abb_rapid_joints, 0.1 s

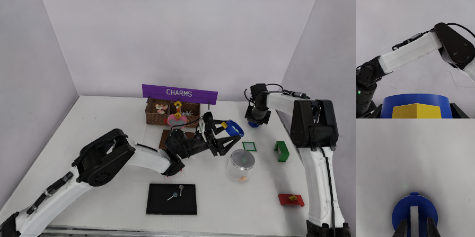R joints 5 141 114 -37 14 26, 575 -391 26, 44 -20 -88, -41 -91 0, 20. L joints -57 151 102 75 20 -12, 311 -192 221, 16 -90 41, -99 -16 3, 68. Camera -163 -11 691, 75 0 -67, 2 -100 2
T_ROB_R: MoveAbsJ [4.8,141.0,113.8,-36.8,13.7,25.7], vmax, fine, tool0;
T_ROB_R: g_MoveTo 20.0;
T_ROB_L: MoveAbsJ [-57.2,150.6,102.2,74.9,20.2,-11.9], vmax, fine, tool0;
T_ROB_L: g_MoveTo 67.9;

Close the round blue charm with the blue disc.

T_ROB_R: MoveAbsJ [4.6,142.5,114.8,-35.7,12.9,25.3], vmax, fine, tool0;
T_ROB_R: g_MoveTo 19.3;
T_ROB_L: g_MoveTo 55.0;
